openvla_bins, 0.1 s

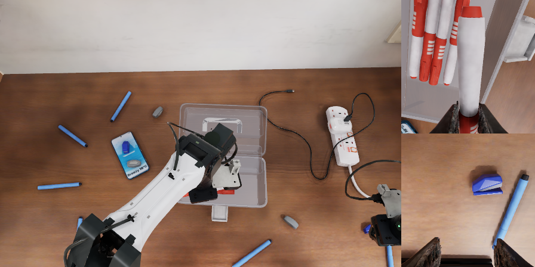R 459 255 734, 4 44 90, 100 -4 -2, 42. L 0 150 771, 0 44 90, 18 88 -43, 14. Camera 878, -2 -45 -89

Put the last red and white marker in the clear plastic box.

142 136 133 126 134 141 125 130 132 143 130 130 129 0
